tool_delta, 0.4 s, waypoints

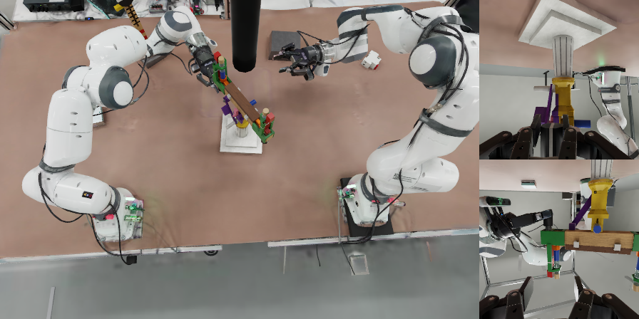R 146 871 646, -92 -15 -36, 36 3 -93, 54. L -77 950 590, 46 26 -85, 88 0 48, 28. Camera 1164, 0 96 29, 100 0 0

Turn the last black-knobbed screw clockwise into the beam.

R500500500500500500501 L499498500489501497472
